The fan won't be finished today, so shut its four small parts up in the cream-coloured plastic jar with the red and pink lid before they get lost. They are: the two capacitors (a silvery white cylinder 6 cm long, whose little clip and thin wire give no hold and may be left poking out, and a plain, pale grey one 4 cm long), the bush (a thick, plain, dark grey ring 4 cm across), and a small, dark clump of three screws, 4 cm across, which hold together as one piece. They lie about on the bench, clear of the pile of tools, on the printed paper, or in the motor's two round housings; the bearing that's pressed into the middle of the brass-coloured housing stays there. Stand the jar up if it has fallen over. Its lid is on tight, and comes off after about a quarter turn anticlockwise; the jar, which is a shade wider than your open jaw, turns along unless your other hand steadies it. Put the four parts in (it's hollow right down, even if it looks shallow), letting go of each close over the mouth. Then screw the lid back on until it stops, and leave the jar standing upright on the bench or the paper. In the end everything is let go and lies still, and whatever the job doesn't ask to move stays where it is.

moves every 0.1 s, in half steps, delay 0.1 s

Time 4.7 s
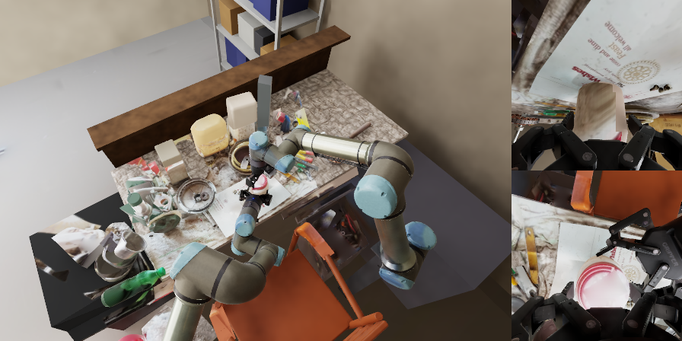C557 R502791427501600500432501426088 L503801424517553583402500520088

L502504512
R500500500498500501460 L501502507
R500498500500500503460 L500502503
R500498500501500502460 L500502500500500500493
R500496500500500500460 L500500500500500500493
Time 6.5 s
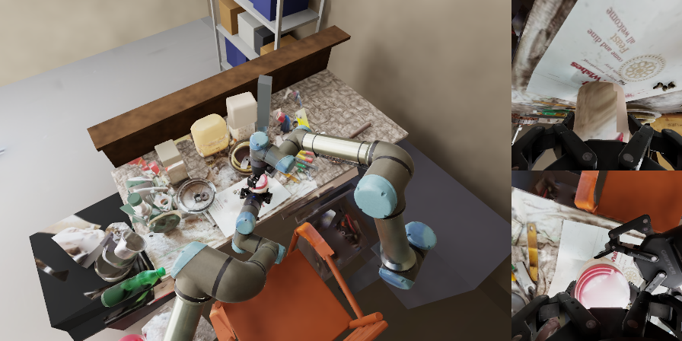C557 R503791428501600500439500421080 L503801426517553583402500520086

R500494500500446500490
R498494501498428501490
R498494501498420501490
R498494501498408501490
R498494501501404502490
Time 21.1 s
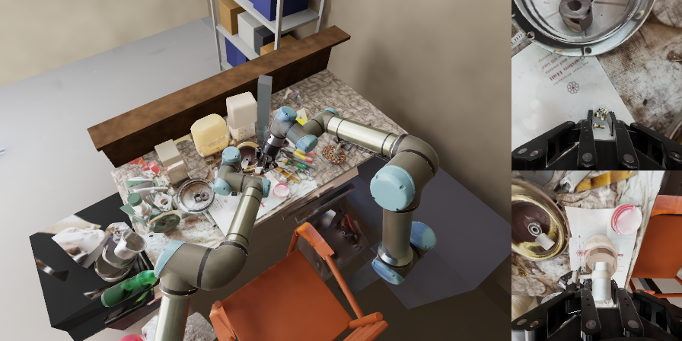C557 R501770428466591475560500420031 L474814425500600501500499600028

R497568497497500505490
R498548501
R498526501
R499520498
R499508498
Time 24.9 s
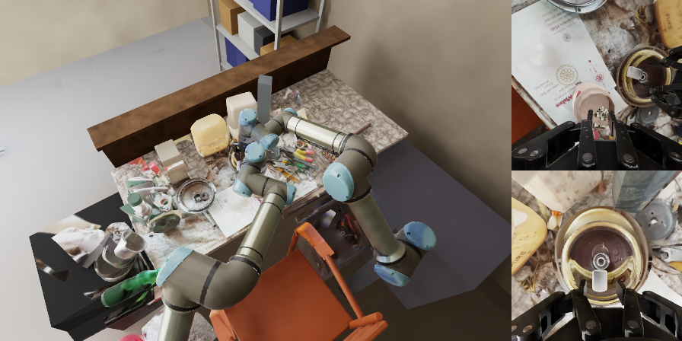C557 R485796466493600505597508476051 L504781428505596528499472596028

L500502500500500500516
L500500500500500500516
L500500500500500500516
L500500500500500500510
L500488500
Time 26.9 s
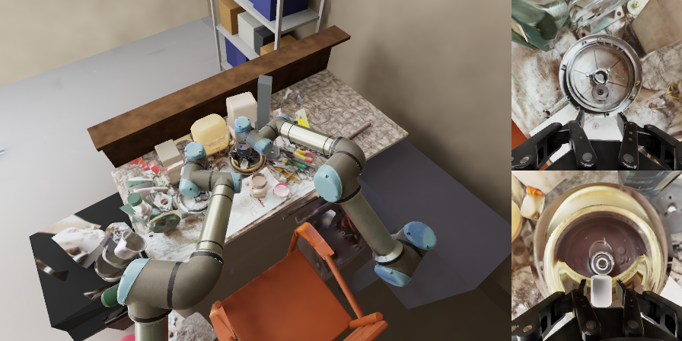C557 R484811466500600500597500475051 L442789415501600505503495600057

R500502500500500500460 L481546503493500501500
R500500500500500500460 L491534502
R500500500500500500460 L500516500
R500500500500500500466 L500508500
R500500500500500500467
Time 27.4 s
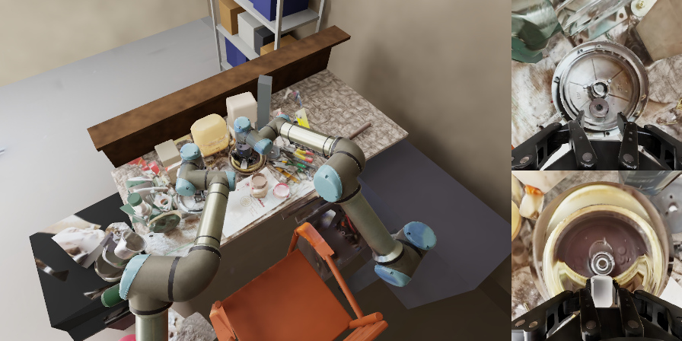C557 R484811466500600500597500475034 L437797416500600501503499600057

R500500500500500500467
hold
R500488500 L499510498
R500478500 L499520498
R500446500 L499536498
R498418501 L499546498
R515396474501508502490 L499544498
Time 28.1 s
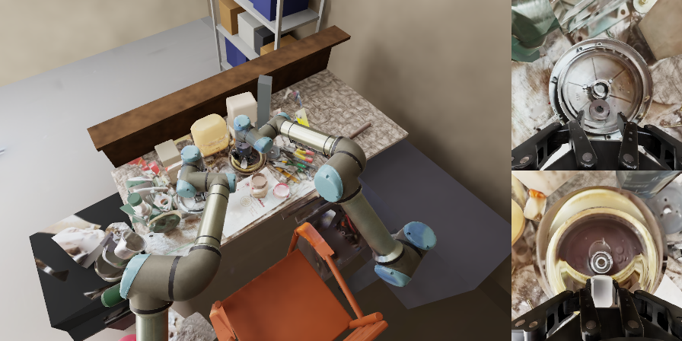C557 R484806466500600499597499475034 L437801416500600501503499600057

R530394446501514502490 L500538500
R549404406501520502490 L498530501
R555416391501518502490 L498528501
R564424378500518500490 L499518498
R564422380500518500490 L499512498
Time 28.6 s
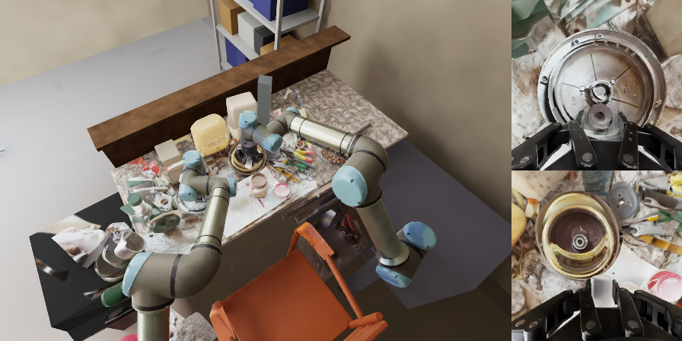C557 R492786449500600500593500464034 L437808416500600501503499600057

R557442394500518500490 L499506498
R549462406501518502490
R529508447501514502490 L500502500498500501460
R512536477501512502490 L500500500498500501460
R500540500 L500500500500500500460
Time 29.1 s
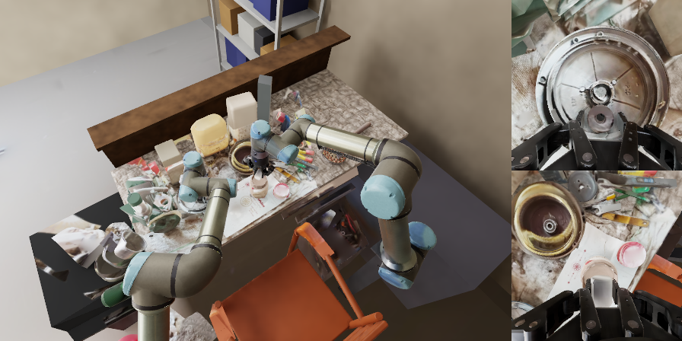C557 R503778429500600500588500452034 L437810416500600501503499600050

R500526500 L500500500500500500460
R500508500 L500500500500500500460
R500504500 L499496498500500500460
L500498500
hold
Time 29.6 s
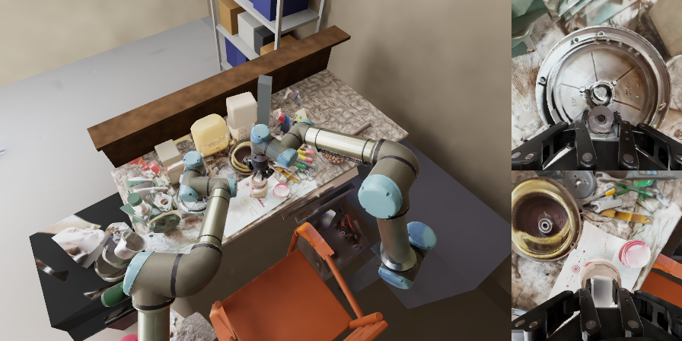C557 R503783429500600500587500450034 L437810416500600500503500600043

hold
hold
hold
R500500500500500500516 L500486500
R500498500500500500516 L500474500
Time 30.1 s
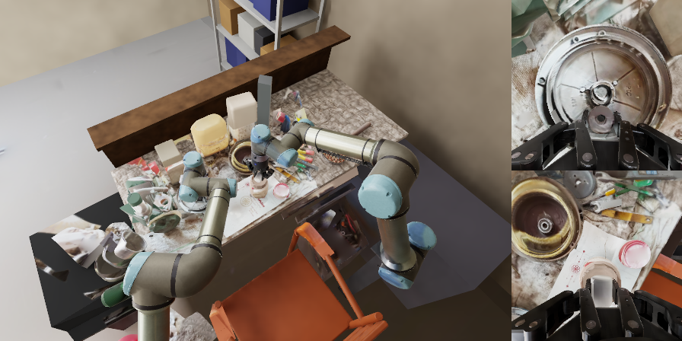C557 R503783429500600500587500450034 L437810416500600500503500600043

R500498500500500500516 L514432504504500499490
R500498500500500500509 L526398506509500498490
R500488500 L571392513513500497490
R500478500 L606412517513500497490
R521462506500506500500 L640434523514500498490
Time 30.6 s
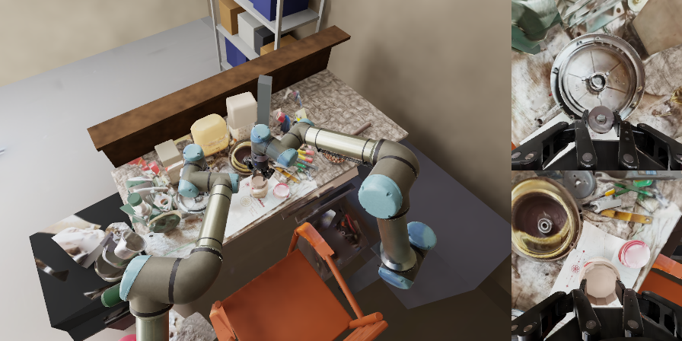C557 R503782429500600500587500450050 L444794418501600505503494600043

R540456510500514500500 L647440525514500498490
R587480513500520500500 L654446527516500497490
R616514510500522500500 L653448526515500496490
R627542492500524500500 L653444526515500496490
R613546473500524500500 L651444527514500498490
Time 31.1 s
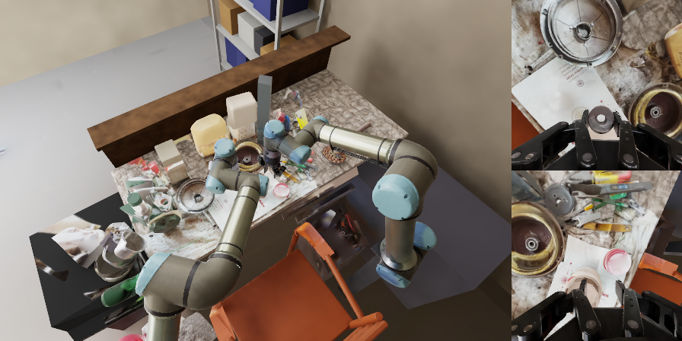C557 R519779430500600500580500440050 L477781423504599516503484599043

R570570472500524500539 L638458524514500498490
R537590485500522500539 L626476522514500498490
R507592499500518500537 L576520512510500497490
R506582500500514500524 L535546507509500498490
R501554502500510500510 L503550500
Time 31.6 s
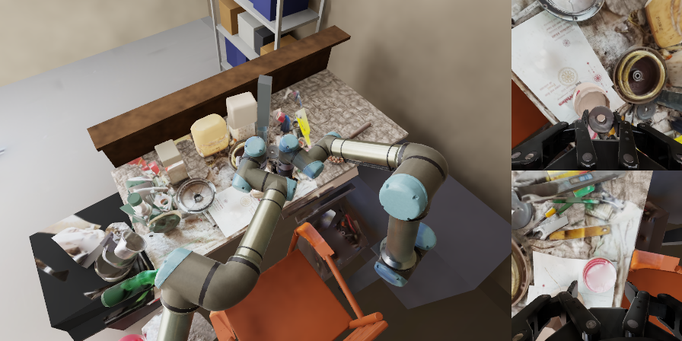C557 R531795426500600500569500428083 L504776428505596527503473596043

R503540500499508498500 L500532500
R501516502 L502512499
R501510502 L502508499
L502504499
hold
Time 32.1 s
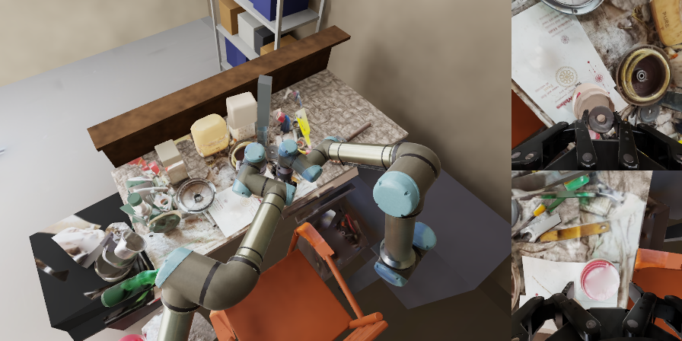C557 R531802426500600500566500425088 L504781428506596528503472596043

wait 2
R501508502 L500502500500500500516
R500516500500502500500 L500502500500500500516
R500530500 L500502500500500500516
R500540500500504500500 L500500500500500500513
R500542500 L500492500499498498500
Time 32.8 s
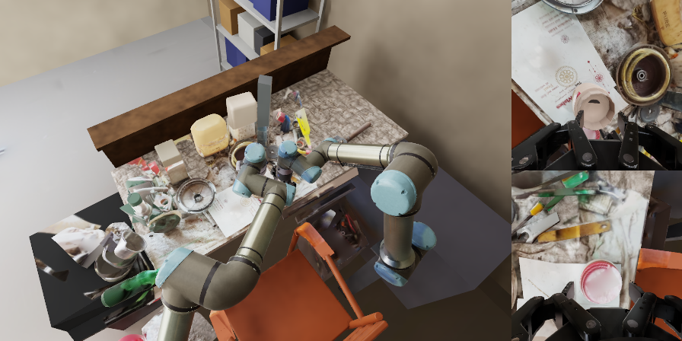C557 R531805427500600500565500424088 L504781428506596528503472596059

R500536500 L500482500
R502530499 L499462496507478481500
R502526499 L498450491516462466500
R502518499 L492472462522442452500
R502512499 L488508439523440449500
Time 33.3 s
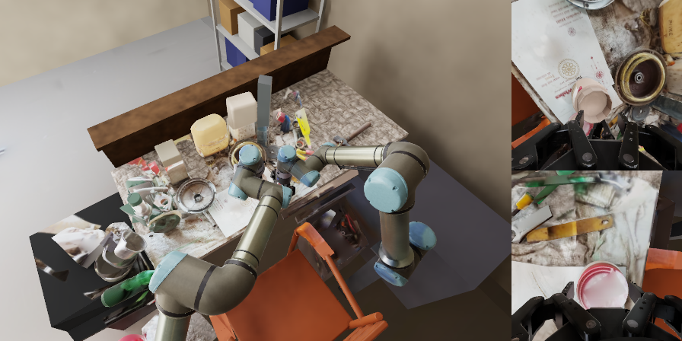C557 R531812427500600500565500424088 L504776426514593535483468593059

R502506499 L483546428523436447500
R502504499 L487552438524436445500
R502502499500500500460 L490570454524434445530
R502500499500500500460 L493576464524436445530
R500500500500500500460 L496580483523436444529
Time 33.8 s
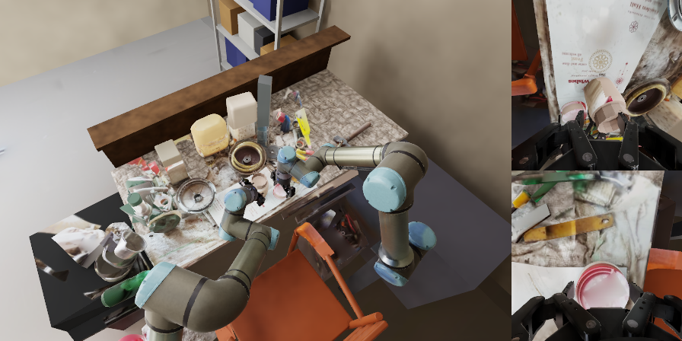C557 R531813427500600500565500424084 L501787413525575561428472564065

R500500500500500500460 L499574496523436444516
R500500500500500500460 L505550527521442451500
R500500500500500500460 L509532550518450459500
L510514555509472477500
L509514542504488489500
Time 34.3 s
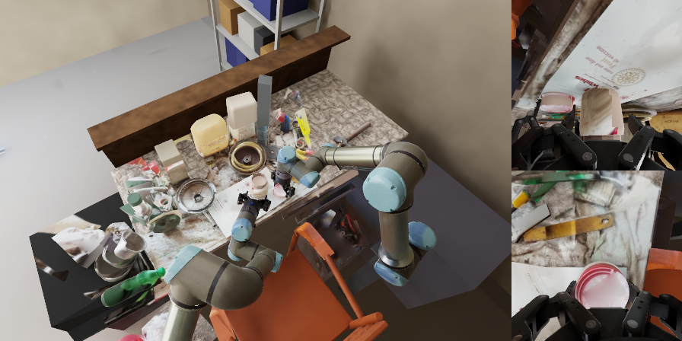C557 R531813427500600500565500424080 L502799417517554582402498522088

L505508525
L503506519
L499502508
L498500504
L498500501
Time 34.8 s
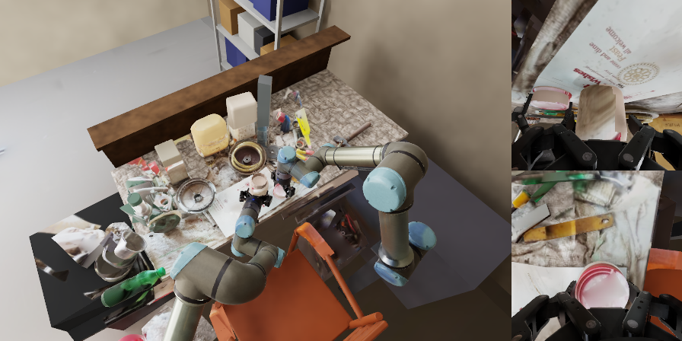C557 R531813427500600500565500424080 L503801422517553583402500519088

hold
R500490500
R500478500
R500436500500496500490
R498402501
R496370501501492502490
R491362502501490502490
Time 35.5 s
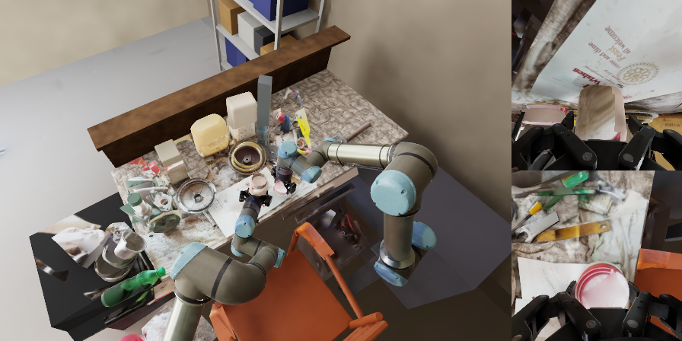C557 R531801427500600500566499425080 L503801422517553583402500519088

R466374503501488502490
R442390502500490500490
R403422500500490500490
R383440502500490500490
R379474503500490500490
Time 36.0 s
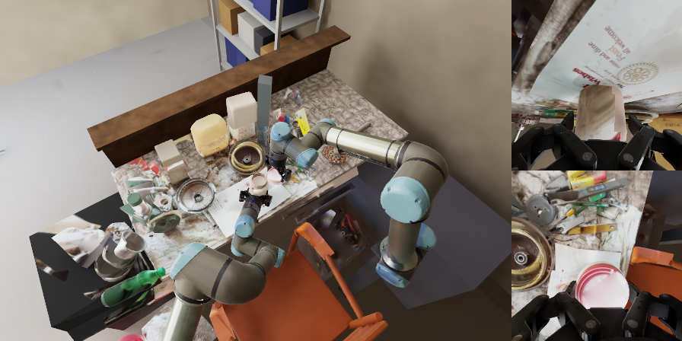C557 R519777427500600500572500430080 L503801422517553583402500519088

R393492504500492500490
R438526500500494500490
R473544499500494500490
R500540497
R499524498
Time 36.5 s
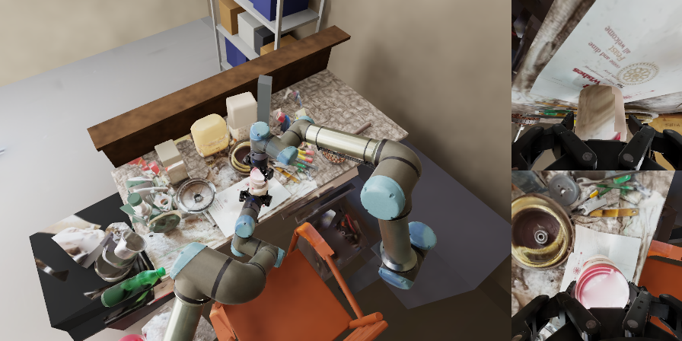C557 R502779428500600500575500434080 L503801423517553583402500519088

R499508498
R499506498
hold
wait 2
R500508500
R501514502
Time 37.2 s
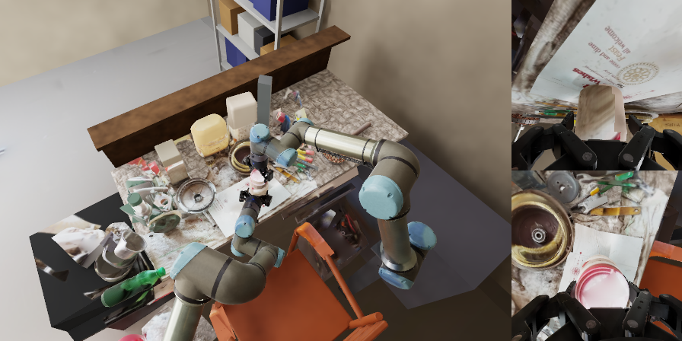C557 R502781428500600500576500435080 L503801423517553583402500519088

R501520502
R501520502
R501520502
R501520502
R501520502
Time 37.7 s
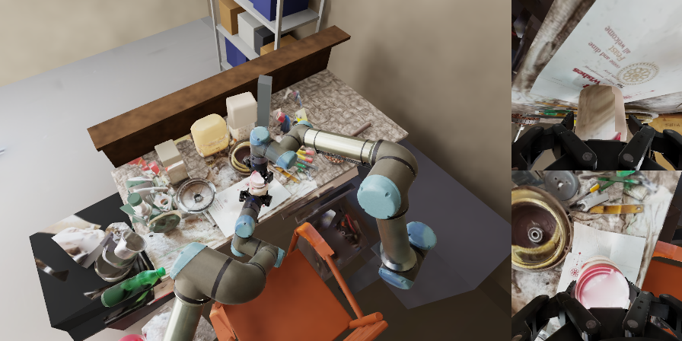C557 R502785428500600500576500435080 L503801423517553583402500519088

R501520502
R501518502
R501518502
R500516500
R500514500
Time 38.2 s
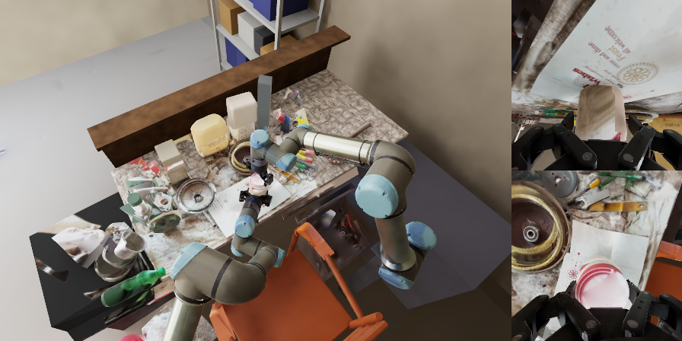C557 R503789428500600500576500435080 L503801423517553583402500519088

R500512500
R500512500
R500510500
R500500500
R500500500
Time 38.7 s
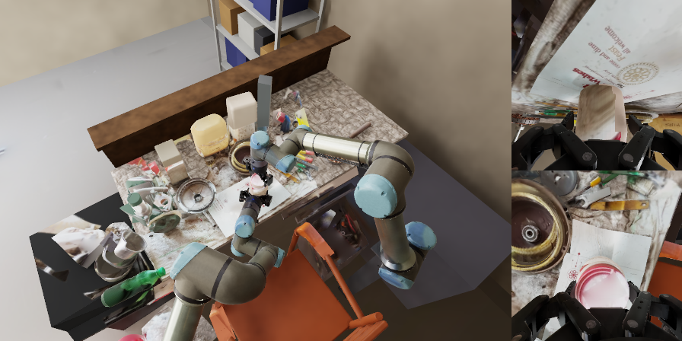C557 R502791428500600501576501435081 L503801423517553583402500519088

hold
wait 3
L501500504
R500498500 L503500510
L507500518
L507502520
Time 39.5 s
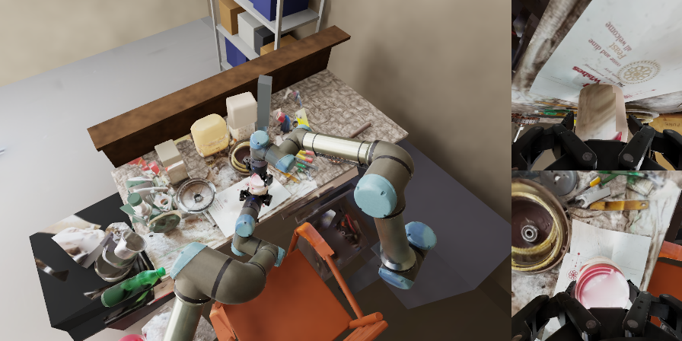C557 R502791428500600500576500435080 L503800424517553583402500519088

L506502516
L505502512
R499500498501504502490 L505500506
R499500498501508502490 L505500503
R499498498501516502490 L504498499500502500493
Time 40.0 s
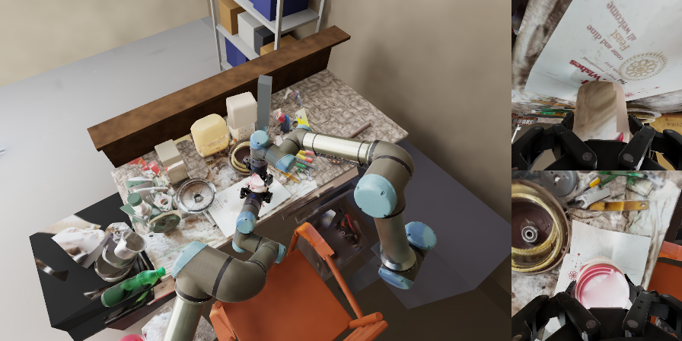C557 R502791428500600501575501434080 L503801427516553583402500519088

R499498498500520500490 L504498499500500500493
R499498498500524500490 L504498499500500500493
R499498498498526501490 L504498499
R499498498498542501490 L504498499
R499498498498558501490 L504498499
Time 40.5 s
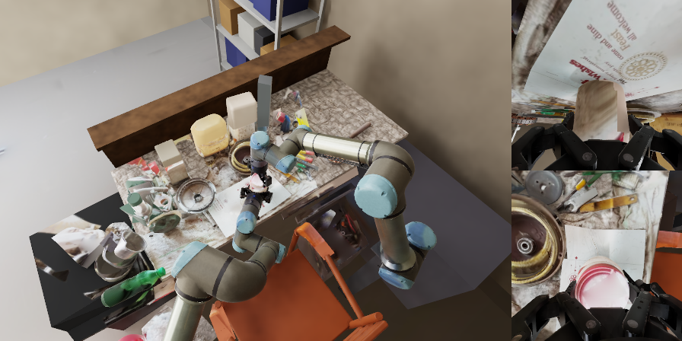C557 R502791428500600501562501422080 L503801427516553583402500519087

R499498498500578500490 L504498499
R499498498500586500490 L504498499
R499498498500592500490 L504498499
R497498500498594501490 L504498499
R497498500498588501490 L504498499
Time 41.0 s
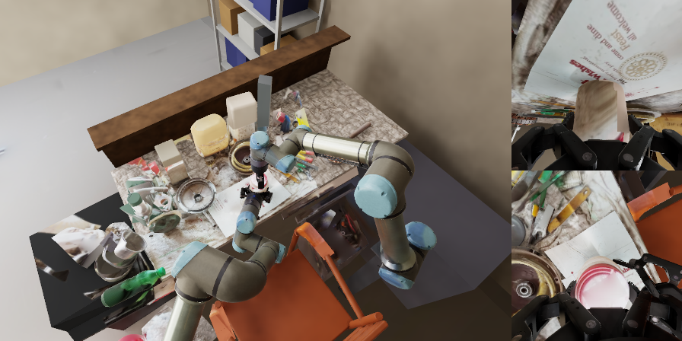C557 R502791428500600501504501400080 L503801427516553583402500519087

R497498500500580500490 L504498499
R497498500500560500490 L504498499
R497498500500546500490 L504498499
R497498500501532502490 L504498499
R497498500501526502490 L504498499
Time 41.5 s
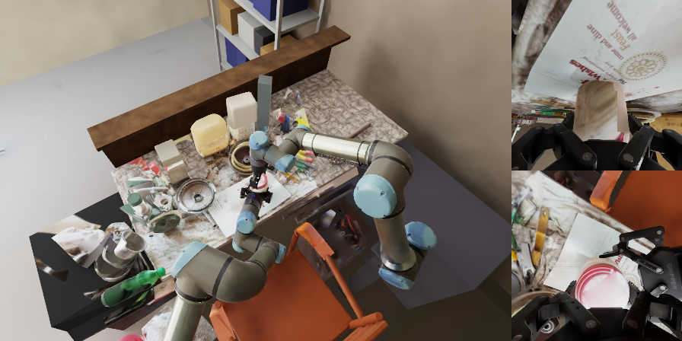C557 R502791428501600500454501411080 L503801427516553583402500519087

R497498500501522502490 L504498499
R499496498498522501490 L504498499
R499496498498522501490 L504498499
R499496498498522501490 L504498499
R499498498500522500490 L504498499
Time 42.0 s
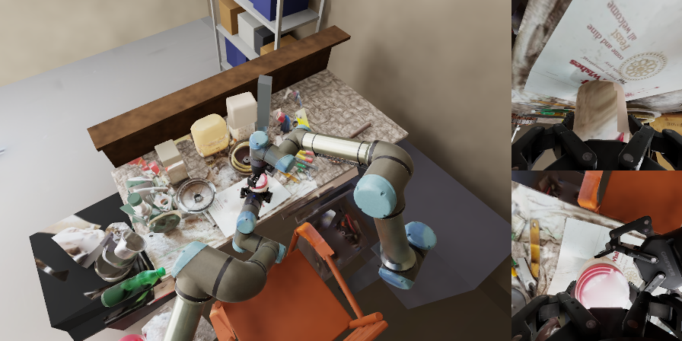C557 R502791428501600500438501421080 L503801427516553583402500519087

R497498500500522500490 L504498499
R497498500500522500490 L504498499
R497498500501522502490 L504498499
R499496498500522503490 L504498499
R500500500500500500490 L500500500
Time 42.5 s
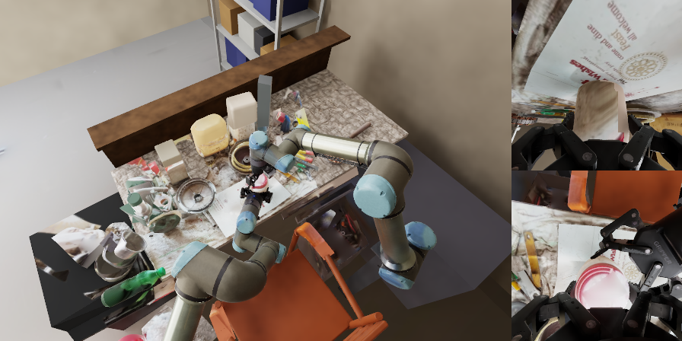C557 R502791429501600501426501433081 L503801427516553583402500519087

R500500500500500500490
R500500503 L499498498
hold
hold
hold
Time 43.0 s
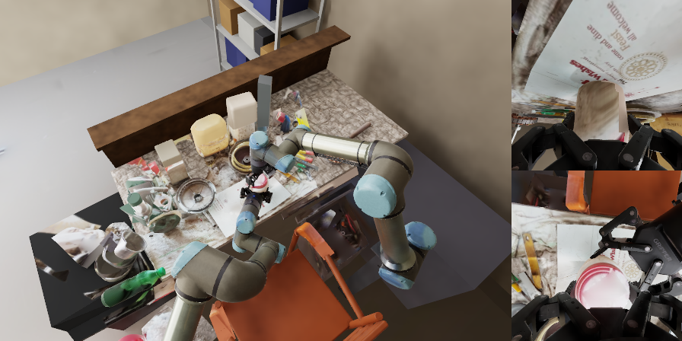C557 R502791429501600501425501434081 L503801427516553583402500519086

hold
R500500500500500500514 L500500500500500500514
R500498500500500500508 L500498500
R500492500500500500508 L499498493
R500488500500500500505 L497496487
R500466500 L494488468
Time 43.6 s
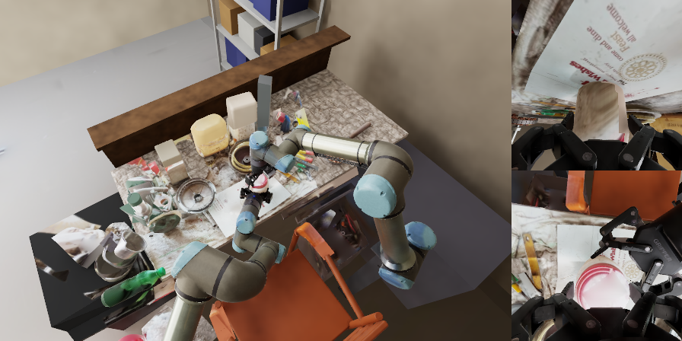C557 R503791429501600501425501434088 L503801426516553583402500519088

R498446501 L493480454
R498422501 L489474434
R498412501 L487472422
R498416501 L488472427
R498426501 L490476435
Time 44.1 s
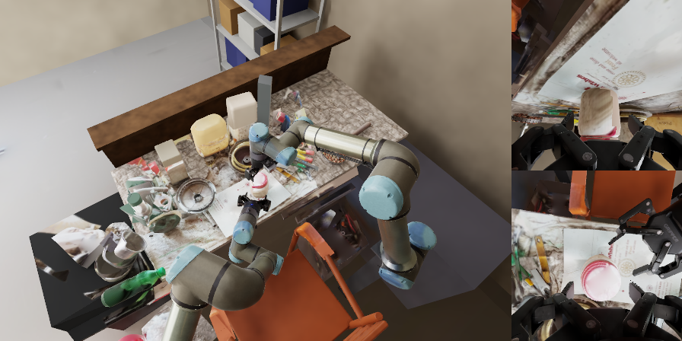C557 R503778429501600501425501434088 L501798413516553583402500519088

R498450501 L494482458
R500462500 L495486470
R500482500 L498490488
R500488500 L500492494
R498496501 L501494502
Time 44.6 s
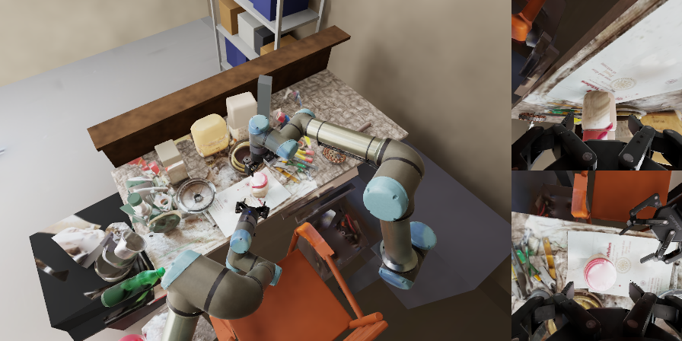C557 R503769429501600501425501434088 L499795405516553583402500519088

R498496501 L500496500
hold
hold
hold
hold
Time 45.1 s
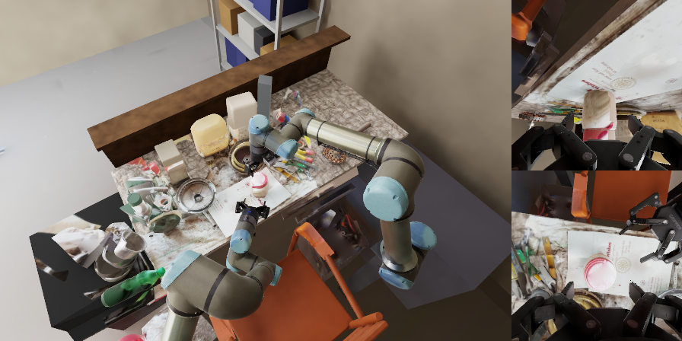C557 R502769429501600501425501434088 L499795405516553583402500519088

hold
hold
hold
hold
hold
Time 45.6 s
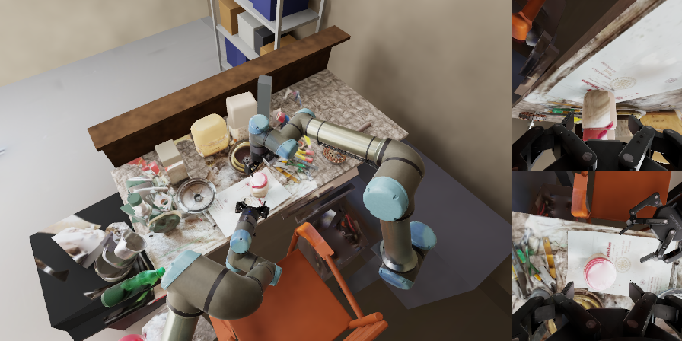C557 R502769429501600501425501434088 L499795405516553583402500519088

hold
hold
hold
hold
hold
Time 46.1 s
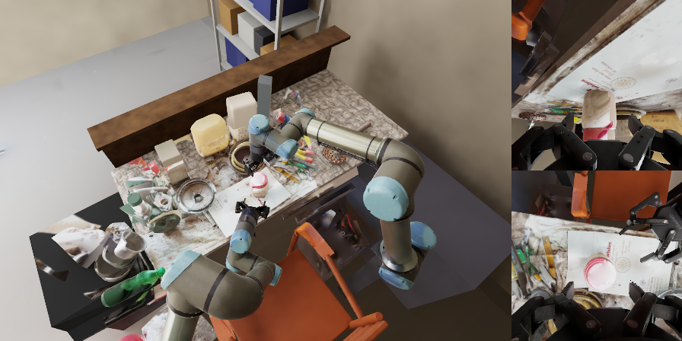C557 R502768429501600501425501434088 L499795405516553583402500519088

done
